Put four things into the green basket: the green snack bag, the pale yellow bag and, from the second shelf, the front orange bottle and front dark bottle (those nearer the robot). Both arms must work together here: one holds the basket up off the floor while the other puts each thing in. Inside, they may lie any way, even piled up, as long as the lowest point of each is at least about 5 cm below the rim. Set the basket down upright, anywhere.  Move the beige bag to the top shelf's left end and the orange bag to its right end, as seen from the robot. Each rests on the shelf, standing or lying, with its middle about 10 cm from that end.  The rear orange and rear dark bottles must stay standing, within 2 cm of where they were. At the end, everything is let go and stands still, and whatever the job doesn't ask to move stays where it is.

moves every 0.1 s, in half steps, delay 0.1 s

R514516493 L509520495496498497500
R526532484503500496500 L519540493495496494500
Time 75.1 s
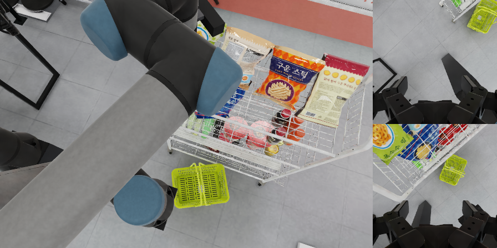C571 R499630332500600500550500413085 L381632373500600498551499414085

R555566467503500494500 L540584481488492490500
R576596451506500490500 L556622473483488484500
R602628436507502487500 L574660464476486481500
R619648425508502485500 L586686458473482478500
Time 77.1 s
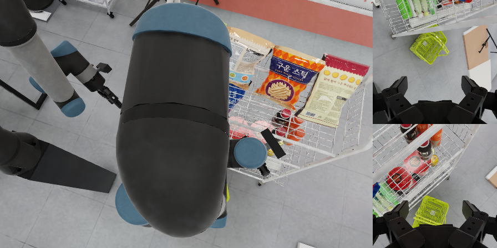C571 R566711294532593517547500412085 L431734353550577461560436451085

R555614496518504470500 L593712445468480474500
R550610505520504469500 L593714445468480474500
R543608518521506467500 L594712442468480474500
R537606528524506463500 L595712439470480473500
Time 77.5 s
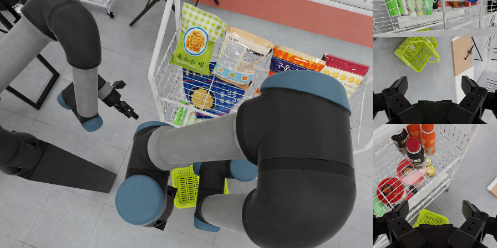C571 R574724293544587523546501411085 L444759348562565457555424465085

R533608542528506458500 L595708431472478476500
R529612551530506453500 L597704422475476477500
R532616578533506442500 L600696410476472481500
R534618604535506432500 L602690402479468482500
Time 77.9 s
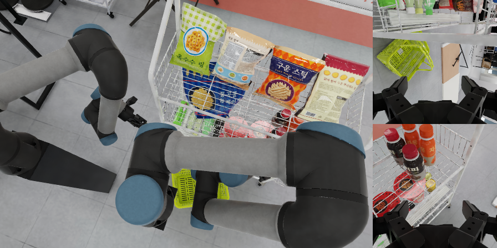C571 R580737297559575531544502410085 L456784341573553457550416479085

R539600631533504429500 L605680389484466486500
R542580650527502427500 L606672379489462488500
R543556631521502444500 L605656369493460490494
R545538605515500460500 L603644363496458493494
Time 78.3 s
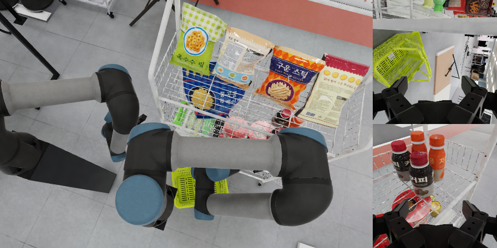C571 R587750311578550537543501410085 L470807328581546464546412491085

R534522570510500477500 L599626361501458497491
R524514542505500488500 L594612359502458499490
R511508521 L591598354506456503491
R504506512 L589590350510456506493
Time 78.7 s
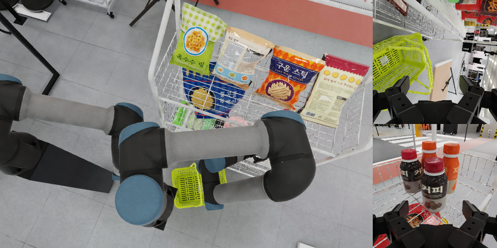C571 R591753321584538539543499410085 L483823312587545479546411499078

R500506504 L585578347514456509492
R497506504 L581570348514456511494
R496506502 L564554368514462511495
R496506502 L551542390512468510500
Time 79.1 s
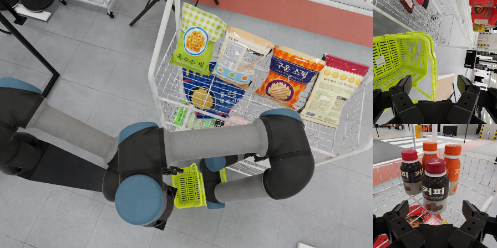C571 R592753321584537539542499409085 L493832296588548495548412504072

R496506500 L533528424508480507500
R496506500 L520516451506488503500
R496504500 L511506474504494503500
R496504500 L506502486
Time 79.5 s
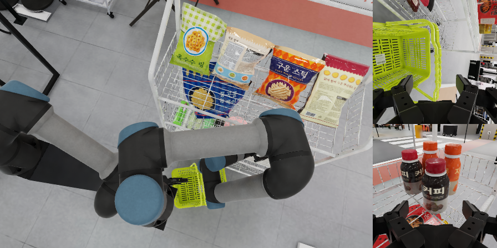C571 R592753321584537539542499409085 L499838284585551509551414506069

R498504501 L503500492
R498504501 L502500495
R498502501 L503500496
R497502499
